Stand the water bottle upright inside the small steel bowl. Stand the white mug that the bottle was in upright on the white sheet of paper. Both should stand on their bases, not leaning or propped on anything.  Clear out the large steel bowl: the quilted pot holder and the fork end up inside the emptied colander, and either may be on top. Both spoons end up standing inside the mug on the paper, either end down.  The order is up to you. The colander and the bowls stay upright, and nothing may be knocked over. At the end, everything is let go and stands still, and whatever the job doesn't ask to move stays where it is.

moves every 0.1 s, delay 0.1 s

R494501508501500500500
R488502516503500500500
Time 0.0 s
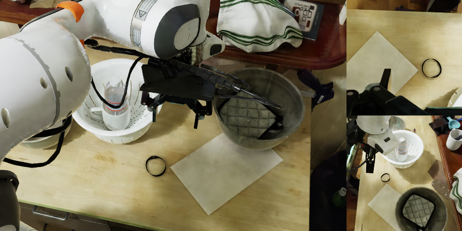C557 R499684368495595471402500518088e433595293

R474504532506501500491
R464507546508502500491
R454509557510502500485
R449510563510503500492
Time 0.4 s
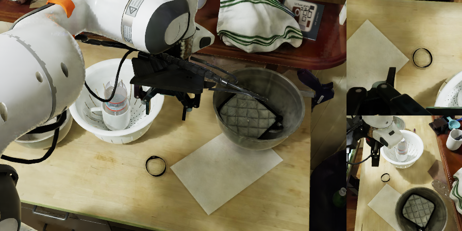C557 R491685378495597477402499517078e433595294

R448511566511503501486
R448511566511503501493
R453510562511503501488
R456509559510504501494
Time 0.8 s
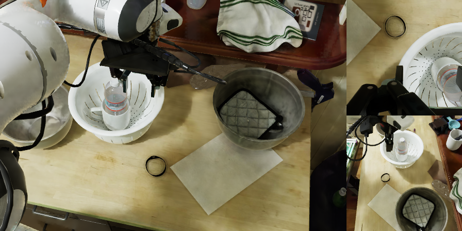C557 R473689399494599489402496517060e433595298

R464507551509504501491
R469505545507504501500
R478503535506503501495
R484501528504503501500
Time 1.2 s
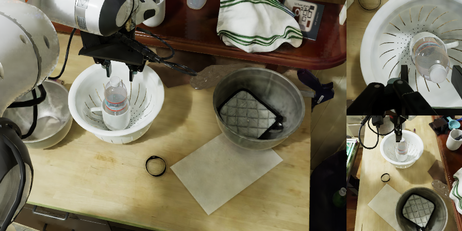C557 R464691410493600496402494518053e433595301

R491500519503503501500
R495499513502503501500
R497498510502503501500
R498498508
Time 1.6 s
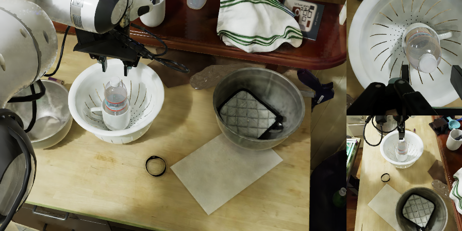C557 R462691413493600497402494519052e433595303

R498498507
R498498506
R499499504
R499500503
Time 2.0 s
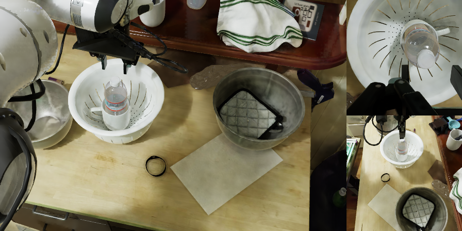C557 R462691414492600499402493520052e433595303

hold
hold
hold
hold
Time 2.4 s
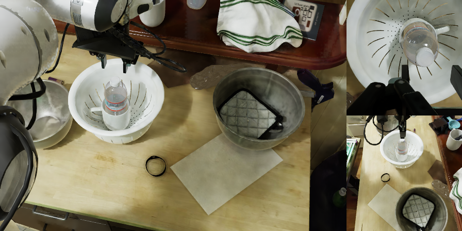C557 R461692415492600498402493520052e434596305

hold
R499510500498499500500
R497520502497499500500
R496530502496499500500
R496538502496499500500
R497536500
R498532498
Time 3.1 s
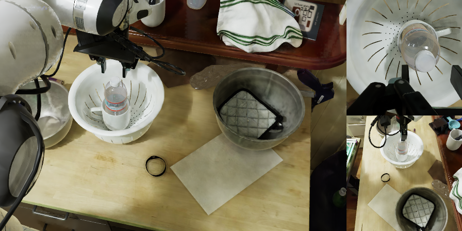C557 R460700416491600495402493520052e435596309

R498524496
R498518495
R498510495
R498505495
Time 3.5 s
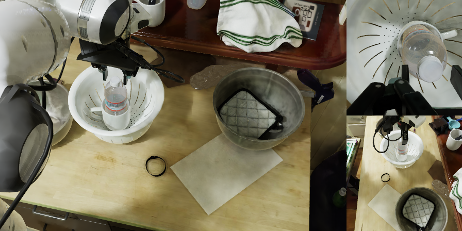C557 R460706416491599494402493520052e436597312

R499503495
R499502495
R499502495501500499460
R499502495500500499460
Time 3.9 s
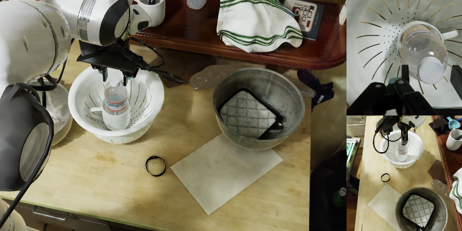C557 R460707416491599494402493520045e436597312

R499500495500500499460
R500498496500500499460
R501498496500500499465
R501498496500500499466
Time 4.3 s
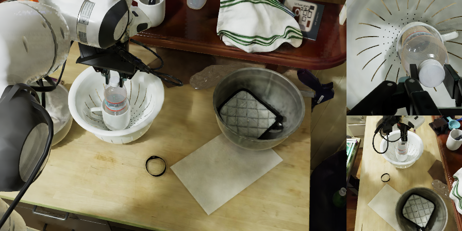C557 R459707416492600495402493520034e435597312

R501498497500500499466
R501498497
R502498498
R502498499
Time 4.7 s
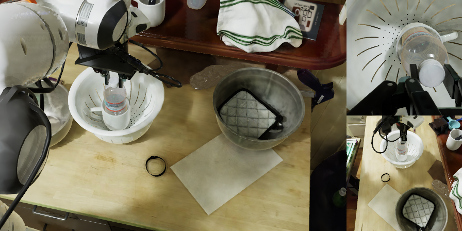C557 R459707415492600495402493520034e435597311

R502498499
R502499500
R502499500
R502499500
R502499500
R502499500
hold
R502487501
R502476501
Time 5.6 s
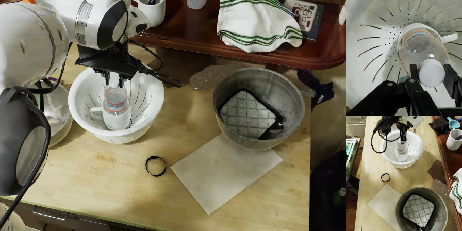C557 R460707415493600495402494520034e435597310

R503456503
R503441505
R503431507
R503428508
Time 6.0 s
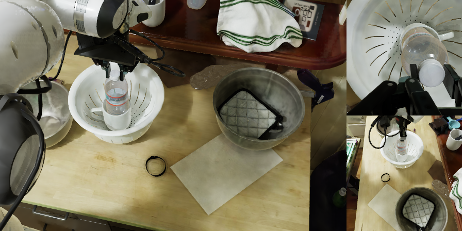C557 R461694415493600494402495520034e434596307

R501429509
R499432509
R481441508502499498490
R464448507504499496490
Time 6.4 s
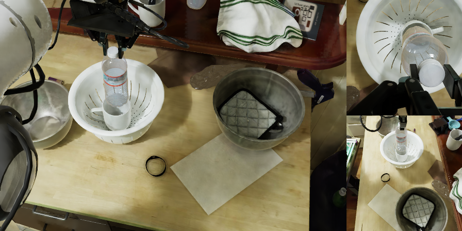C557 R462673415494600495402495521034e433595302

R438462503504497495490
R419472498504494495490
R408486494503490496490
R405499490502487498490
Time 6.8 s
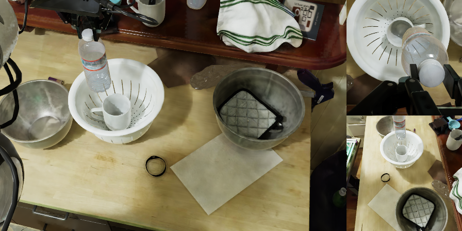C557 R443662415500600499401500516034e429595296

R408509488501486499490
R410514488500485501490
R421523492501488502490
R430531496502490503490
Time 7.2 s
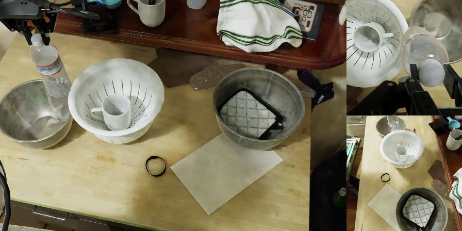C557 R414665409504600498400504501034e426595291

R446538500502493504490
R458542501502496504490
R471537503501498505490
R477531505501499505490
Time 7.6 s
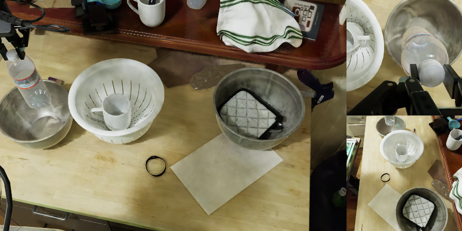C557 R405675407504600499400504496034e425595291

R482519507501500505490
R484511508501500505490
R484505509501500505490
R484502509502500505490
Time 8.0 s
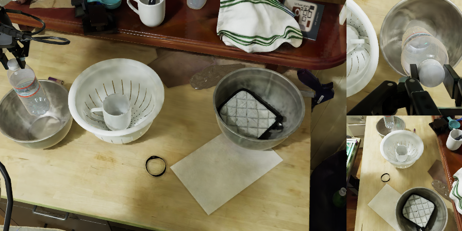C557 R404679407504600499400504496034e425595291

R484502509502500505490
R485502508501499505490
R488503507501499503490
R493503505
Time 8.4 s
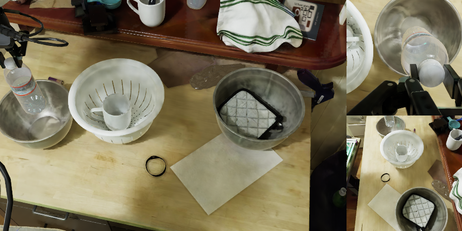C557 R401680408501600500400501496034e425595292

R497501504
R500500503
R502498502
R502497501
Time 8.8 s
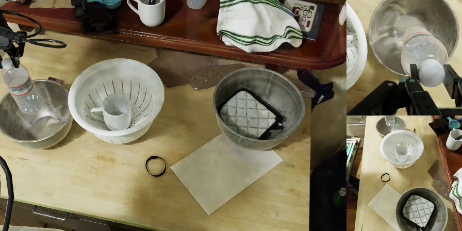C557 R400681409501600500400501496034e425595292

R501497501
R500498500
hold
hold
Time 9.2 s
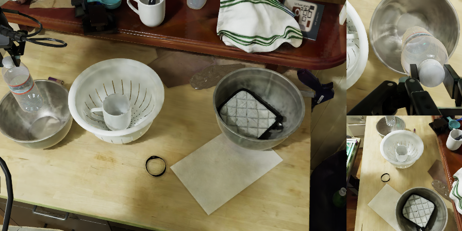C557 R400680409501600501400501496034e425595292

hold
hold
R501510500498500500490
R501520500
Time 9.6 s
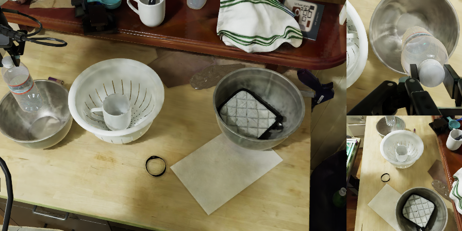C557 R400680409501600501400501496034e425595293

R501537501497500500490
R502551502497500500490
R502557503
R502558502498500500490
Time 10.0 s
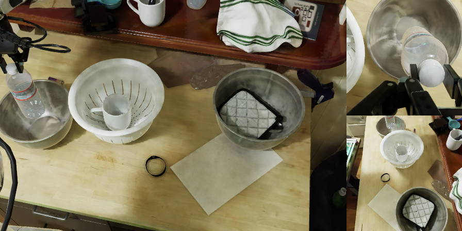C557 R400693410500600497400499496034e425595299

R502551500
R502544499
R503534499
R503527498
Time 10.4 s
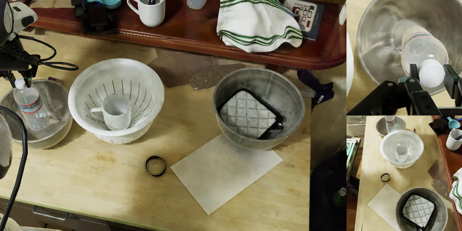C557 R400705411498600495400498496034e425596304

R503520498502500497490
R504517498502500497490
R504512497502500497490
R504508497502500497490
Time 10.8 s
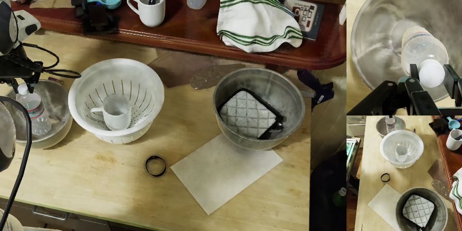C557 R400710411498600495400498496034e425596306

R505505497502500497490
R505504498502500497490
R505504497502500497490
R504504497
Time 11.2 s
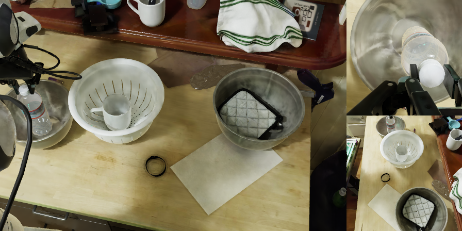C557 R400710411499600496400499495034e425596307

R502502497501501498518
R501500497500501498518
R502500497500501499518
R501501497500501499512
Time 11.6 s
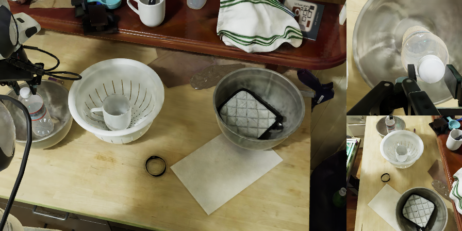C557 R401711411501600496400500495050e425596306

R500501497
R500502498
hold
hold
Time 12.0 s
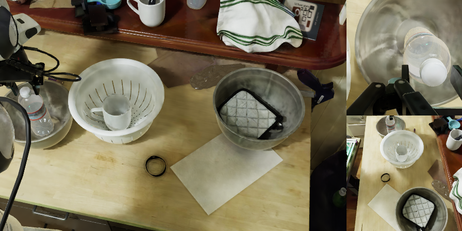C557 R401711410501600496400501496052e425596305

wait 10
R500489501
R500478501
R507465501
R514454499
R534460499500501501500
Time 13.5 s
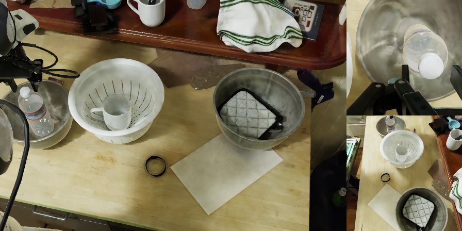C557 R402705411501600498400501497052e425596303

R551471499501501502500
R570486499501500502493
R583496498500500503493
R588502497501500503491
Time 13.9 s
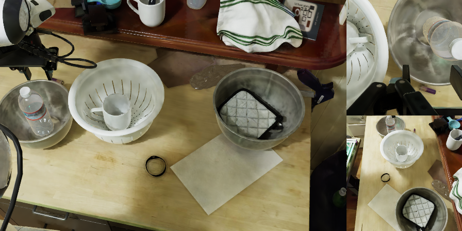C557 R419698413501600500400501501044e427595299

R589504498502499503500
R586505500503499502493
R583505501503499502500
R572513502503498501494
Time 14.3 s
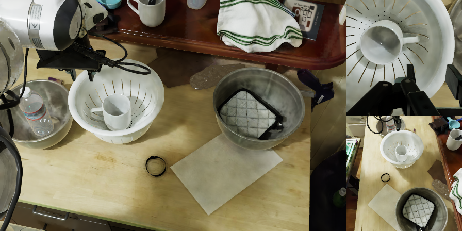C557 R449699413498600503400498504037e431595299

R563522503502498501500
R548535503501497501500
R537545503501497501500
R524549502500497501500
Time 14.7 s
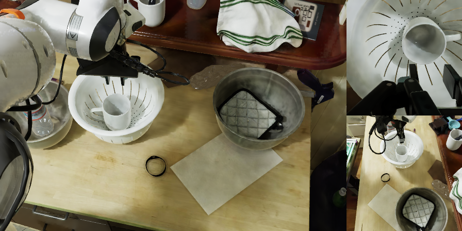C557 R464708413498600506400498505035e434596304

R515550501500497501500
R508541501500497501500
R505532501500497501500
R504519501500497501500
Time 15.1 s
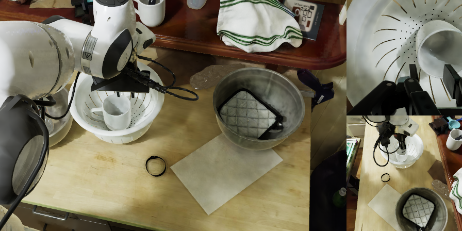C557 R466719413498600505400498505035e436596309

R503509501500497501500
R503503501500497501500
R503501501501497501500
R503501501501497501500
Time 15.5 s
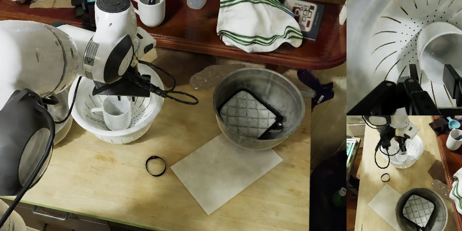C557 R466721413498600505400498505035e436597311

R503501500501497501500
R503501500
R502502500
hold
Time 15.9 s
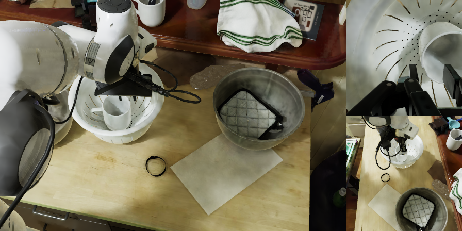C557 R467721413498600506400498502035e436597311

hold
R498501500
hold
hold
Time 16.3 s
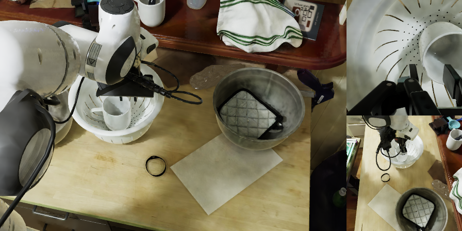C557 R467721413497600506400497502035e437597312

hold
R499509501497500501500
R500518501494500501500
R501527501494500502500
R502532503494500501500
R502530505496500501500
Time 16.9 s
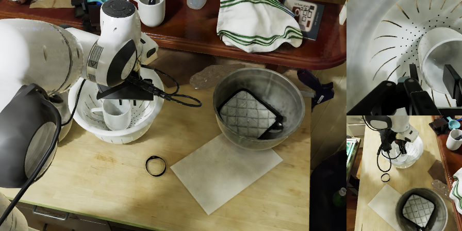C557 R467727412496600501400496502035e438598316

R502526506
R502519506
R502514506
R502507506
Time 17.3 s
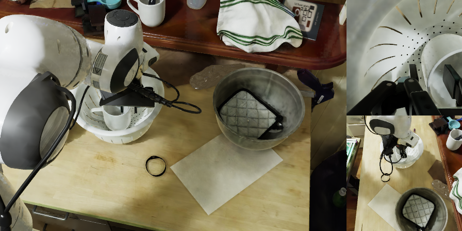C557 R467735412496600500400496502035e439600321

R501503505
R501500505
R501498505
R501498505500500500464
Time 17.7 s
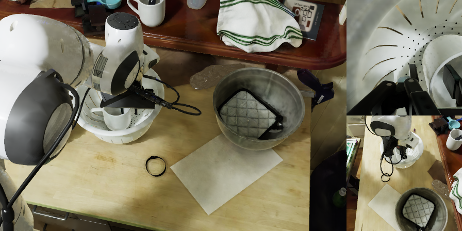C557 R467736412496600500400496502034e440600323

R501498505500500500464
R501499504499500500466
R501500502499500500476
R501501500499500500485
